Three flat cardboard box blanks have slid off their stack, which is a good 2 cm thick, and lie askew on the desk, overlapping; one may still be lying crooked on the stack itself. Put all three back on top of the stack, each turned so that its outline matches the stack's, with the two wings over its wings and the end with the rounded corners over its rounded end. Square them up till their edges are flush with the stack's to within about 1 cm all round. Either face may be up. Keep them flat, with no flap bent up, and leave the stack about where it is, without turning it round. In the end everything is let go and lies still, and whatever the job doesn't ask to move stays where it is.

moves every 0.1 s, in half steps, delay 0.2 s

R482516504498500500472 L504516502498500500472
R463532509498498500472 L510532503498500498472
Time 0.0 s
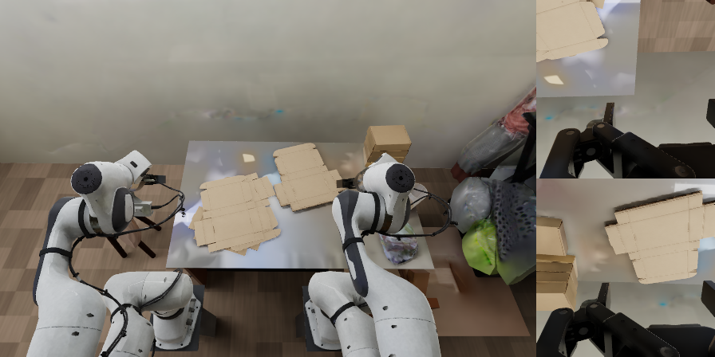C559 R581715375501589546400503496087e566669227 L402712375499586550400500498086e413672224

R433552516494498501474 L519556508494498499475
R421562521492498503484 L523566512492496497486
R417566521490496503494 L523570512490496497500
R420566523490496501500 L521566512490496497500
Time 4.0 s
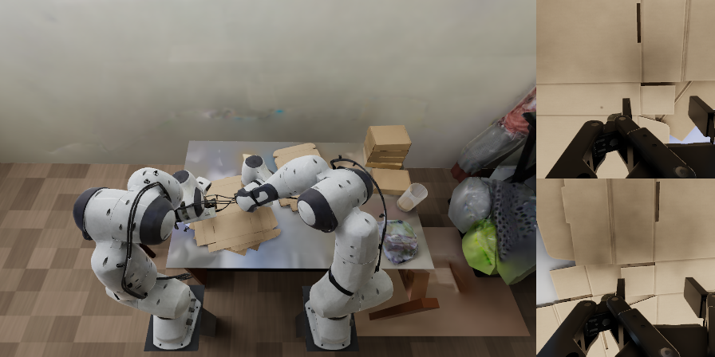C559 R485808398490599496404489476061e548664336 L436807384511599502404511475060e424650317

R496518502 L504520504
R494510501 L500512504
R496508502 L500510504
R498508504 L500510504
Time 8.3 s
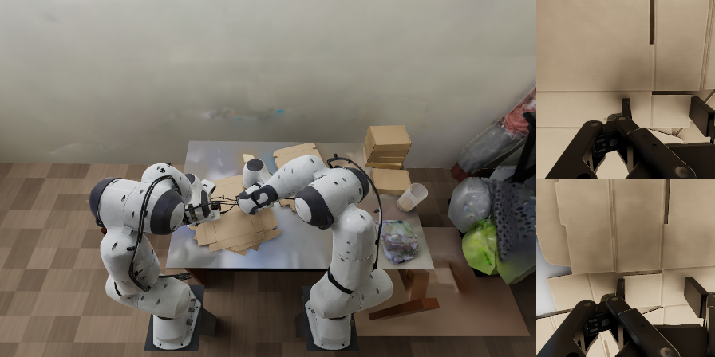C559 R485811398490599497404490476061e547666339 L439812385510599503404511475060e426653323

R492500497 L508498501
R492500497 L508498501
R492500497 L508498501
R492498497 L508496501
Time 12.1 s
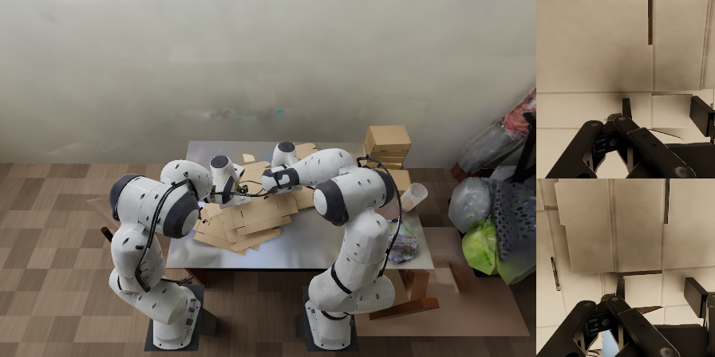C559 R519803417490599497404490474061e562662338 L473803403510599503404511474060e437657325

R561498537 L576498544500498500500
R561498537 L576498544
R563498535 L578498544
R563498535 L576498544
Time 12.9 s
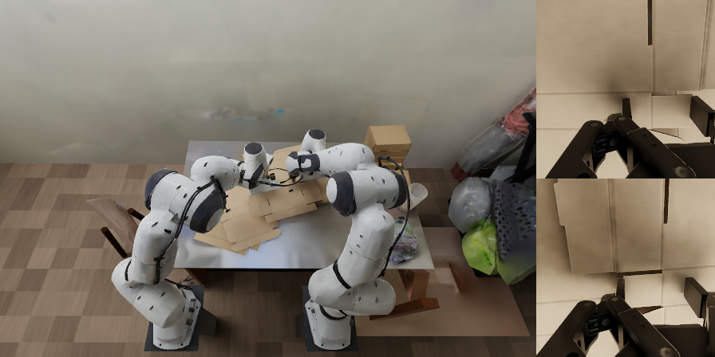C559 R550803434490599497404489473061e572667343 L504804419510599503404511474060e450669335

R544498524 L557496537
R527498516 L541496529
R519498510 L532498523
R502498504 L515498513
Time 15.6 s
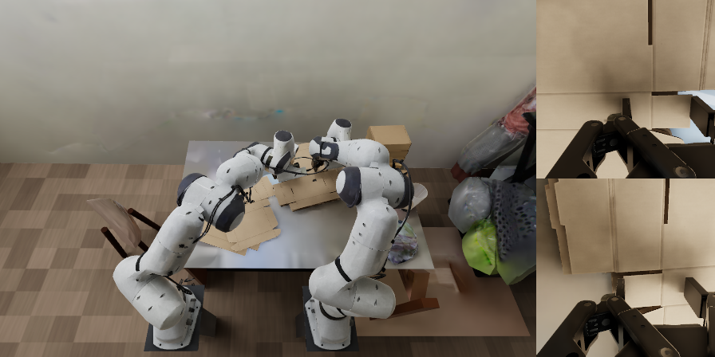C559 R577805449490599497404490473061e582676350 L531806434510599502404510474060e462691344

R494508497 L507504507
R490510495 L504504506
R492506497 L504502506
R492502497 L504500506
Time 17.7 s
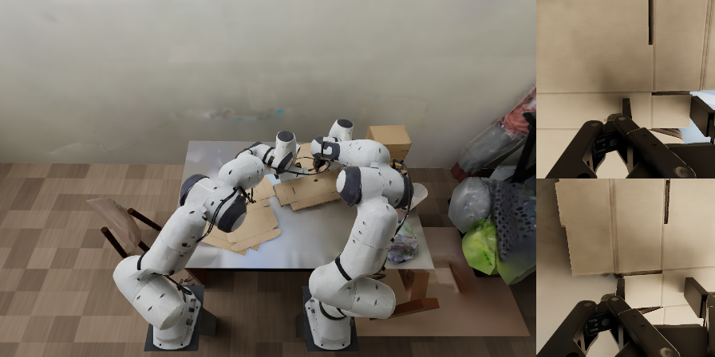C559 R578807450490599496404489473061e582677351 L532807435510599502404511474060e463692345

R510466499 L486470501
R494466476500512498500 L468470497500510498500
R480476456500520498500 L445478491500520500500
R459484425500530498500 L413486491500530500500
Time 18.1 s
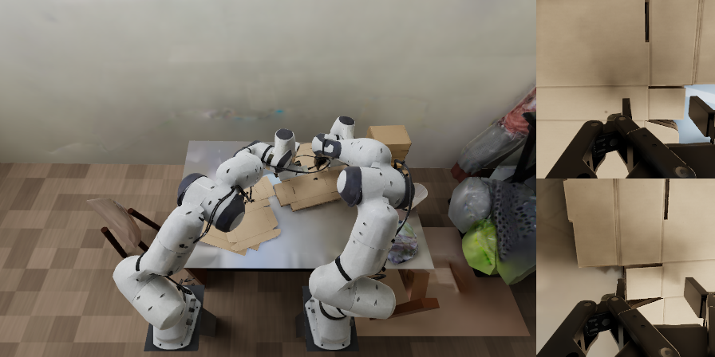C559 R578802448489599497403489479061e581673347 L529802434511599502403511479060e459686344

R452482410500540498500 L401486490500538500500
R447484400502542498500 L399488491500540500500
R443486402502540498500 L403490492500540500500
R444492404502538498500 L415494493500538500500
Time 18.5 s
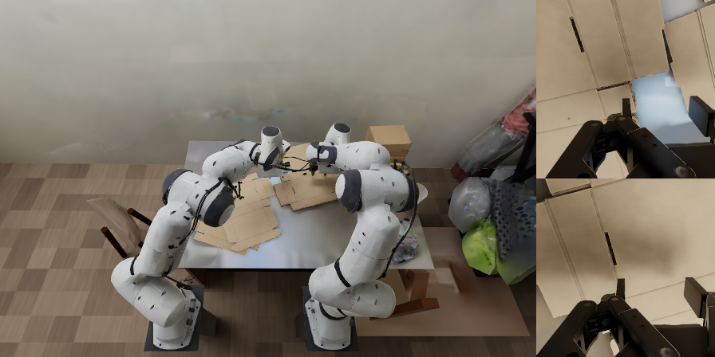C559 R566799430489599499401489506061e575663338 L510799432511599499401511506060e451678343

R444494406502538498500 L419494495500538500500
R440494407502538500500 L423496497502536500500
R438494407500538500500 L425496496500536500500
R436494411500536500500 L434496498500536500500
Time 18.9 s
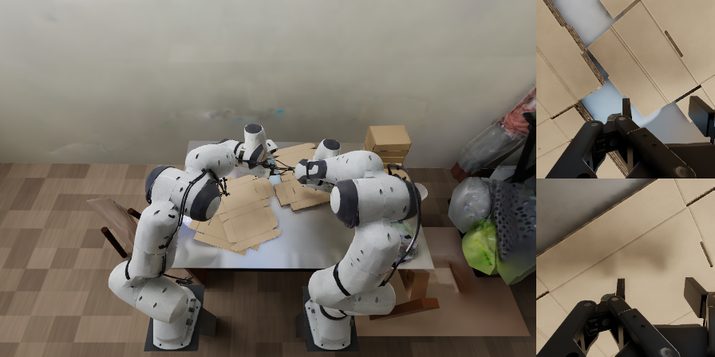C559 R555798414490599502405489531061e569655327 L497798432510599496405511531060e443673343

R434494411502534498500 L436496499500534500500
R430496414502534498500 L442496497500532500500
R430496414502534498500 L443498495500532500500
R431496420500534500500 L448498496500532500500
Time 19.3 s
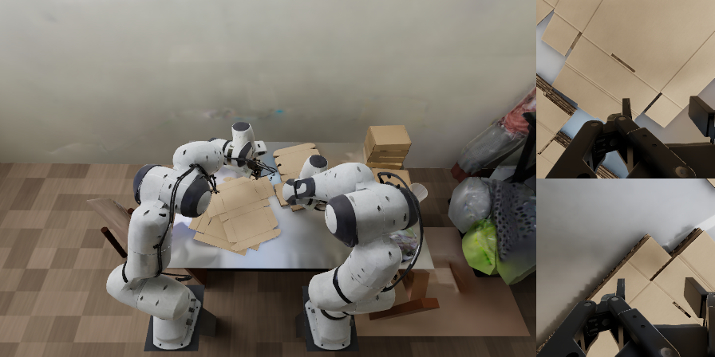C559 R538798393491599505419490557061e563649315 L483798431509599494418511557060e436670343

R431496420502532500500 L450498496500532500500
R427496422502532500500 L455498496500532500500
R423498422502532498500 L457498496500532500500
R421498424500532498500 L461500493500532502500
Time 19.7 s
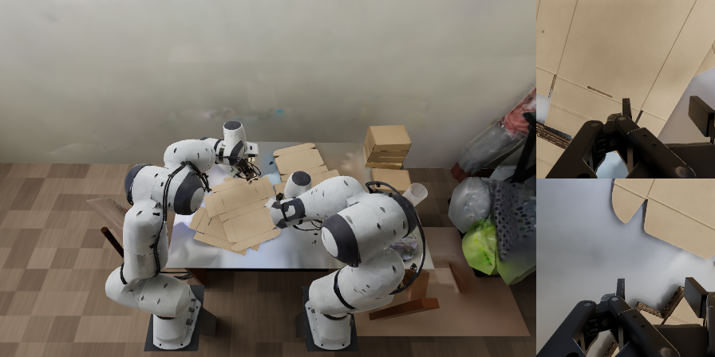C559 R521797377492599508435489575061e559647307 L475798431508599492435511575060e432669343

R422498428500532498500 L461500493500530502500
R420498431502532500500 L467500491500530500500
R420500433502530498500 L467498489500530500500
R435500447502524498500 L473498490500524500500
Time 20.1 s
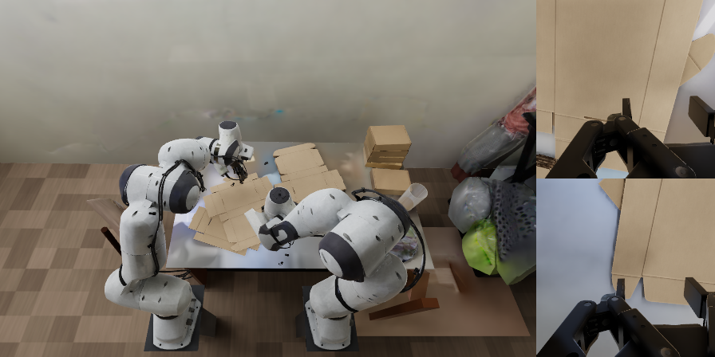C559 R505797363494599509452490587061e556646302 L470798430506599491451511587060e430668343

R451500462500518498500 L479498490500518502500
R481500488500510500500 L488500495498508500500
R498502496 L490500497
R508500503 L492498499
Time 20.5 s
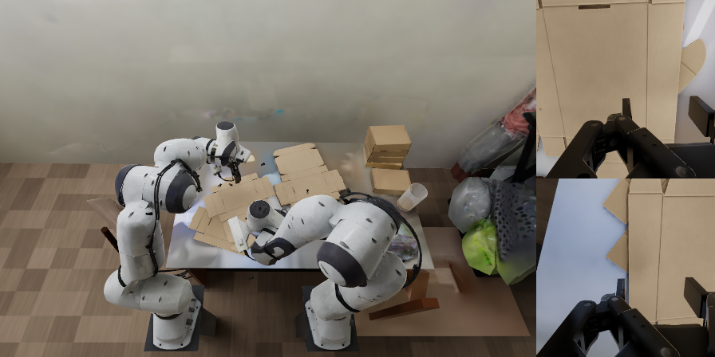C559 R494797355495599510464489593061e553646301 L467798429504599490463511592060e428667342

R506500501 L494500499
R506500501 L494500499
R506500501 L494500501
R504500502 L496500500
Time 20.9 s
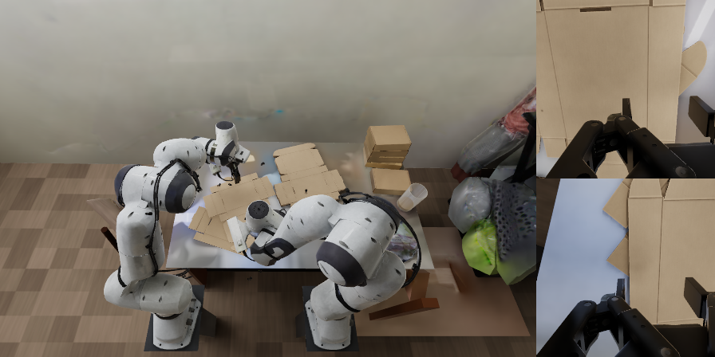C559 R494798355496599510464489593061e553646301 L466798429504599490463511592060e428667342

hold
hold
hold
R500512504 L498512500
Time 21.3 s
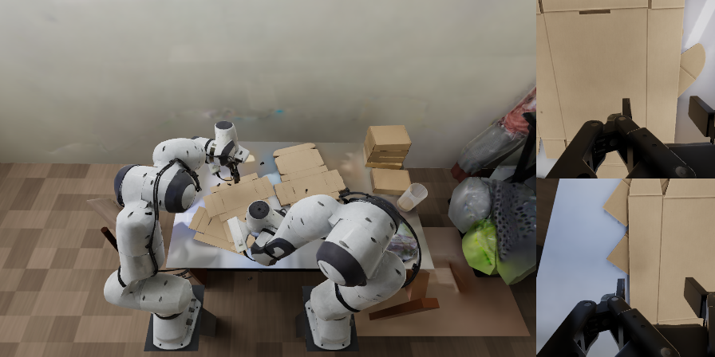C559 R495798355496599510464489593061e553647304 L466798429504599489463512592060e428668343

R499526508 L496524500
R495542510 L494538503
R493546511500500502500 L494542504
R495546508 L496542504
R494544504 L498542504502502502500
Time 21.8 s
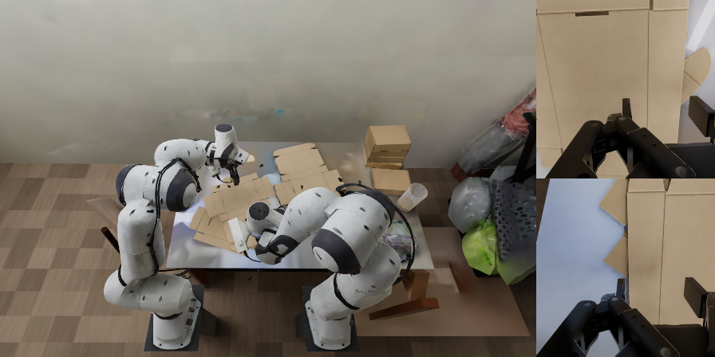C559 R495805357495599510464489593061e550650312 L465805428504599489463512592060e428670345

R494534504 L500532504
R494522504 L502520504
R498510504 L500508504
R498506502 L498506504
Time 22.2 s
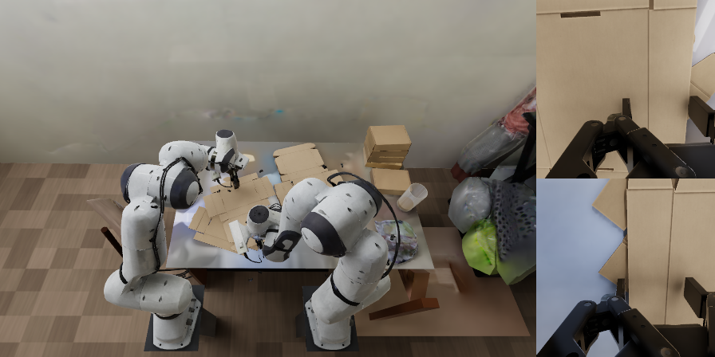C559 R494811357495599510464489593061e547653318 L465811428504599489464511593060e428673348

R498508500 L498508504
R496508500 L500508504
R496506500 L500506504
R498508500 L500506504
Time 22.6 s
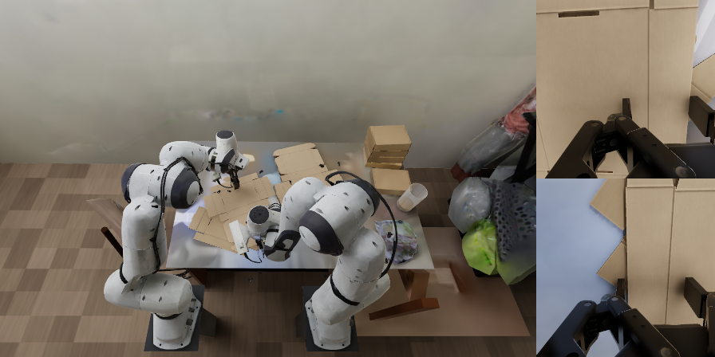C559 R494812358495599511464488593061e546654319 L465812428504599489464511593060e429673348

R498508500 L500504504
R498508500 L500504504
R498506500 L500504504
R498506500 L500504504
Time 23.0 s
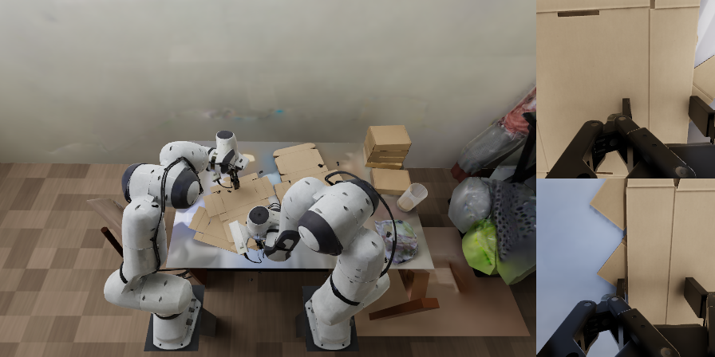C559 R494812358495599511464488592061e546654319 L465812428504599489464511593060e429673348

R498506500 L500504504
R498506500 L500504502
R498506500
R498506500
R498506500
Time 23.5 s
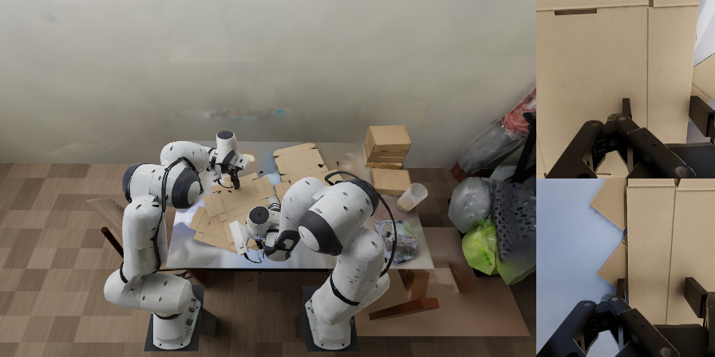C559 R494812358495599511464488593061e546654319 L465812429504599490464511593060e429674348

R498506500
R498506500
R498506500
R498506500
R498506500 L500502500
R498506500 L500504500
R498506500
R498506500
R498506500
R498506500
R498506500
R498506500
R498506500
R498506500
R498506500
R498506500
R498506500
R498506500
R498506500
R498504500 L500500498
R498502500 L500498498
L502498496
L501498494
L503498490
L505498486
L507498483
R498500502 L505498484
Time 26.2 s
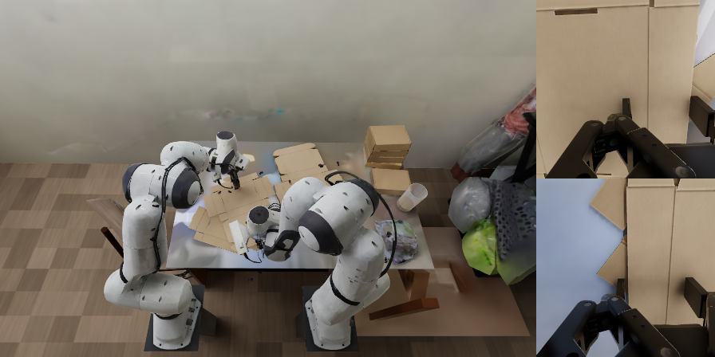C559 R494812358495599511464488593061e546654319 L465812428503599490464510593060e429673348

L503498488
L503498490
L503498490
L503498490
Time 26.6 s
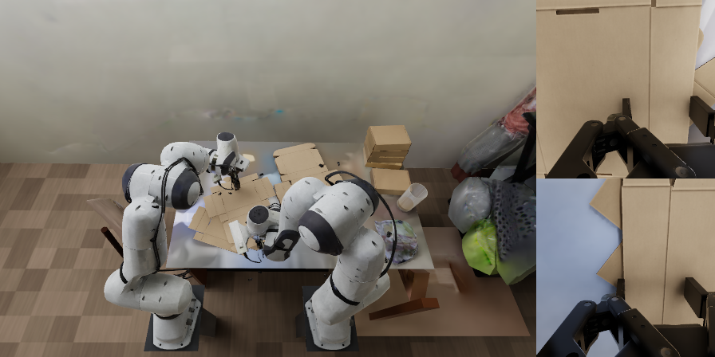C559 R494812358495599510464489593061e546654319 L465812428503600491464510593060e429673348

L503498490
L503498490
L503498490
L503498490
L503498490
L503498490
L503498490
L503498490
L503498490
R494500504 L503498490
R493500507 L503498492
R493500507 L503498492
R492500505 L503498492
R492498505 L503498492
R492498505 L501496492
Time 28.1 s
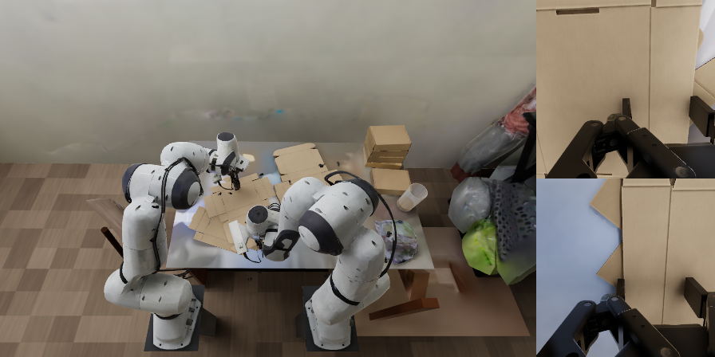C559 R494812358496599510464489593061e546654319 L465812427503600491464510593060e429673347

R490494505 L501494490
R490492505 L499492490
R491488507 L499486492
R493484511 L499482494
R493478511 L497478494
R493476509 L497480492
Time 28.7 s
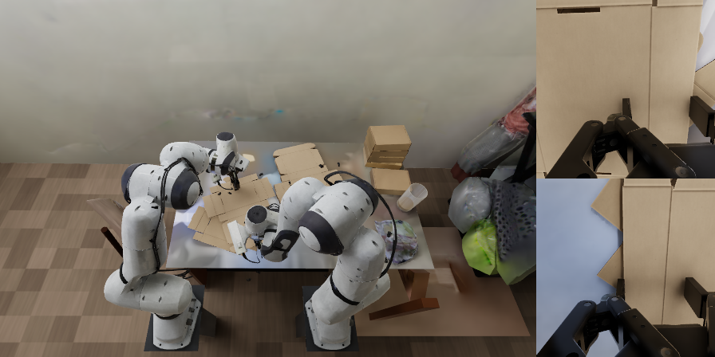C559 R493812357496599509464490593061e546653319 L465811427503600491464510593060e429672347

R495482508 L499486492
R499490508 L503492492
R501494510 L505496492
R499494510 L505496494
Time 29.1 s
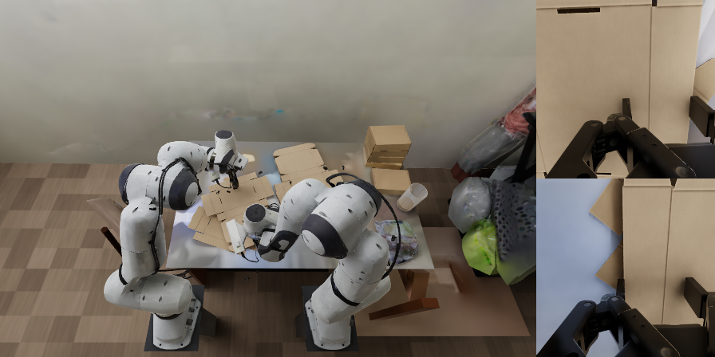C559 R492809357496599509464490593061e547652317 L463809427503600490464510593060e428671346

R497492510 L506496496
R497492510 L506496496
R497492510 L506496496
R497492510 L506496496
R497494508 L505496494
R497494508 L505496494
R497494508 L505496494
R497494508 L503496494
R497494508 L503496494
R498494518504494500500 L490496495498494498500
R498494526504486500500 L474496496498488498500
R500494544502478502500 L450496498498478498500
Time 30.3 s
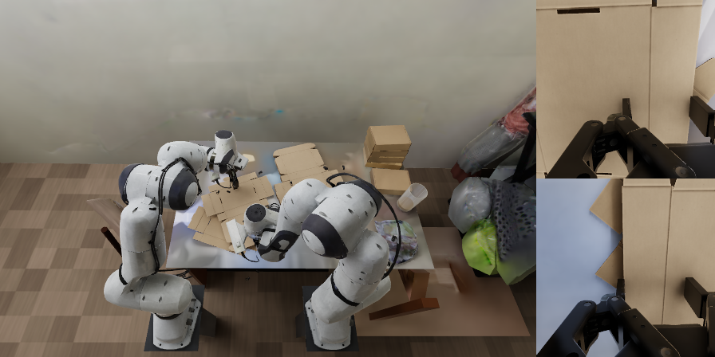C559 R492809358496599510461489591061e548653318 L462809427504599490461510591060e427670346

R502496552500472502500 L440496499500472500500
R503496564500464502500 L429496494500464500500
R502496568502456500500 L423496489500458500500
R500494574500456502500 L426496480500456498500
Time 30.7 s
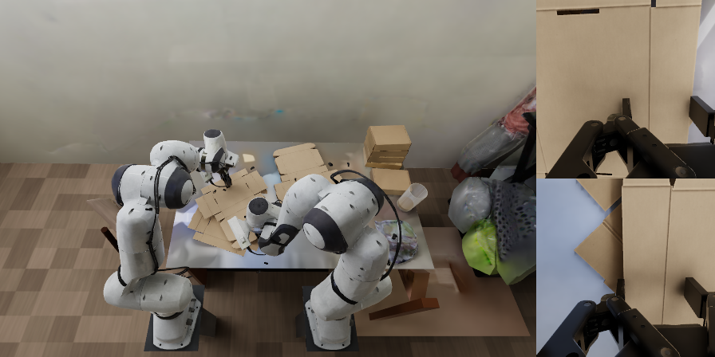C559 R493809367494599509443489582061e550654322 L449809428505599491443510582060e424669345

R500496572500456502500 L434496478500456498500
R500496570500456502500 L445496471500458498500
R498496568500456502500 L451494466500458500500
R496496569500456502500 L459494461500456500500
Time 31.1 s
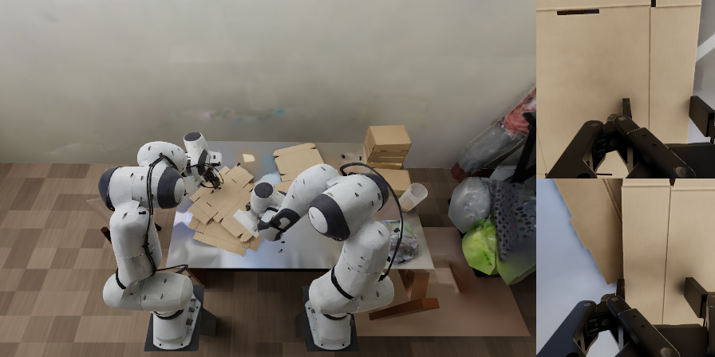C559 R496809383491599506417489555061e556658331 L432809423509599493417511555060e419664341

R494496569500456502500 L464494459502456500500
R490498567500456502500 L472496454502456498500
R488496565500456502500 L478496452502456498500
R486498565500456502500 L488494451502458500500
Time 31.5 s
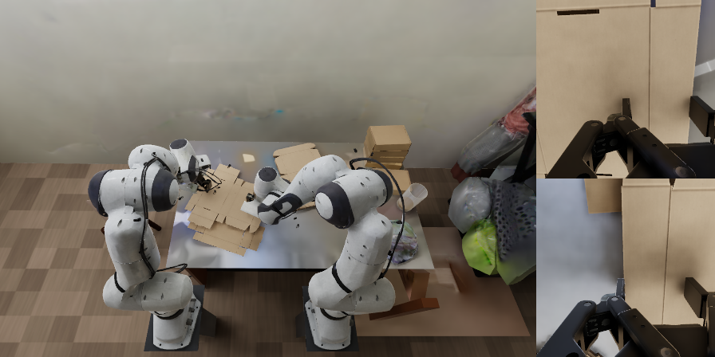C559 R497808398489599503404489524061e562663339 L422809414510599497403511524060e417660335

R483498562498456500500 L494494450502458500500
R479500558498456500500 L502494448502456500500
R475498558498456502500 L504494448502456500500
R473500555500456502500 L514492449502458500500
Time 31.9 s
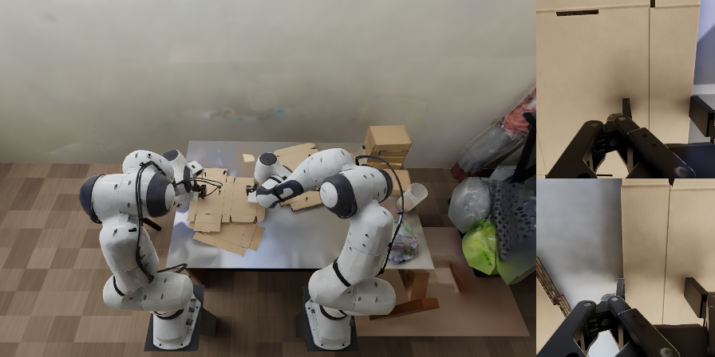C559 R496808410489599499401489495061e566670346 L420809404511599500401511495060e417656330

R472500551500456500500 L518492450502458500500
R466500547498456500500 L522494452502456500500
R462500545498454500500 L526494454502456500500
R463504539498460500500 L529496461504462502500
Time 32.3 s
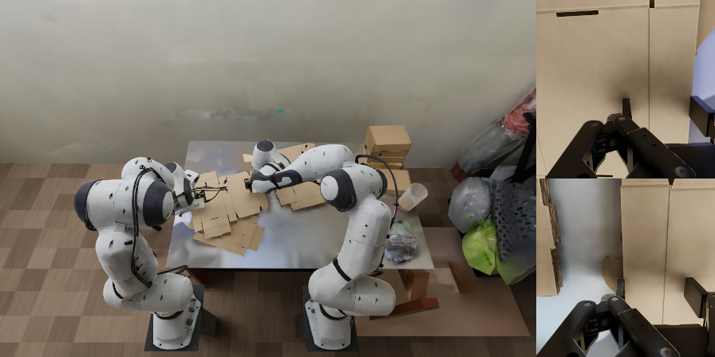C559 R491808424489599495410488459061e566680354 L422809390510599503410510459060e419652323

R466508529500468498500 L528498470504468502500
R473512516500476498500 L523504482502476500500
R477514510498482500500 L517508492502484500500
R486516501498490500500 L510508505504492500500
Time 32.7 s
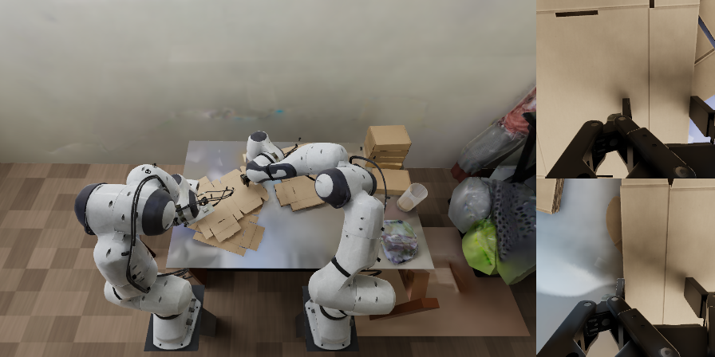C559 R486810431490599493421488440061e564687359 L427810382508600505421510440060e422651320

R492516495 L507510509
R493510491 L503506512
R493506493 L501502514
R493504493 L503500514
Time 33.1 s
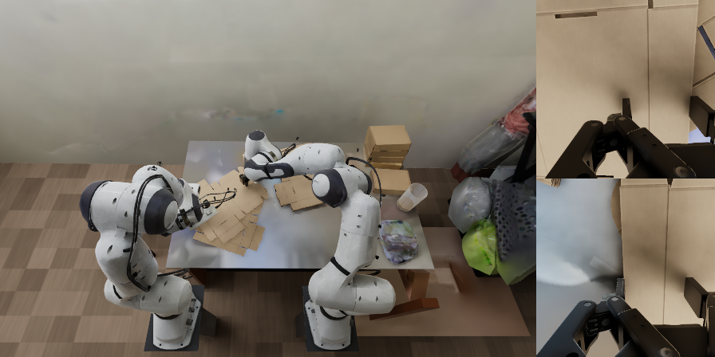C559 R486812432490599492422488438061e563690360 L427812382508600506422510438060e422652321

R493504493 L503500514
R493504493 L503500514
R493504493 L503498514
R493502493 L503498514
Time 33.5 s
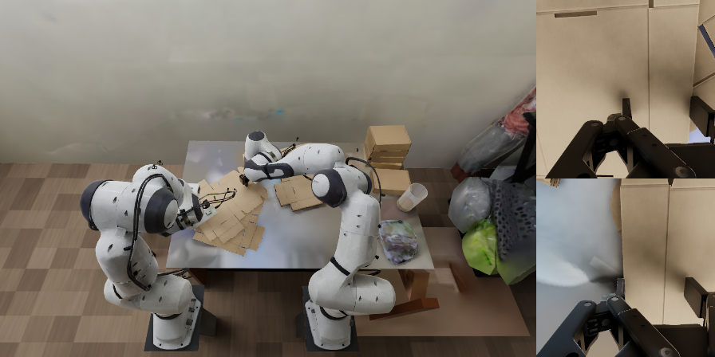C559 R486812432491599492422488438061e563690360 L427812382508599506422510438060e422652322

R493500493 L503498514
R493500493 L503498514
R493500493 L503498514
R493500493 L503498514
R493500493 L503498514
R493500493 L503498514
R494500495 L503498514
R494500495 L503498514
R498500498 L499498510
R504500502 L494498504
R506496503 L492494503
R509492507 L490490501
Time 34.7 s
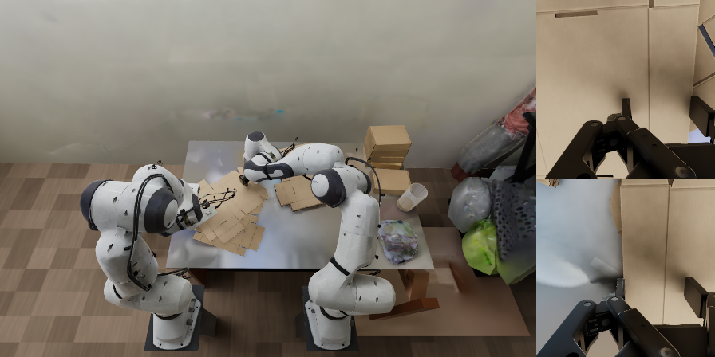C559 R486813432491599492422488438061e563690360 L427812382508599506422510438060e422652321

R511478509 L490478501
R513468507 L492466503
R519474484500512498500 L490472519500512500500
R523488466500524498500 L485486533500524500500
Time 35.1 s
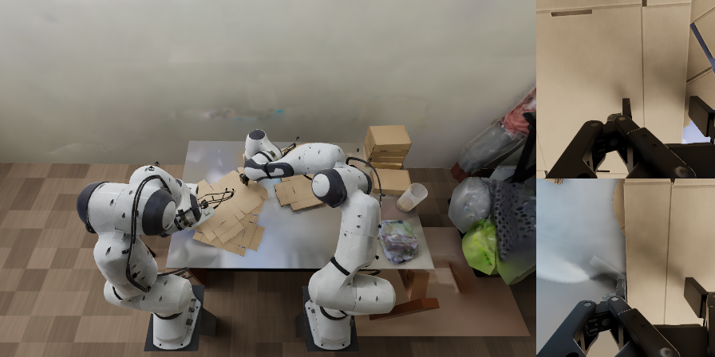C559 R486808433490599492421488440061e564687358 L426808381508599506421511440060e421651320

R527498443500538500500 L479494560500538500500
R528494433502548500500 L478494574500548500500
R524490428502550498500 L485490578500550500500
R514488427502550498500 L490492575500550500500
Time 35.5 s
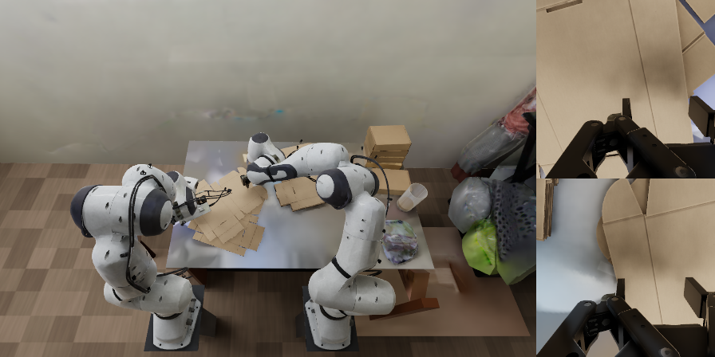C559 R490808423488599494409487462061e565680354 L423807390510599504408510462060e419651320

R504490433500550498500 L502492572500550500500
R501492436502550498500 L506492572500548500500
R493492438502550498500 L512492569500550500500
R487492439502550498500 L516492565500550498500
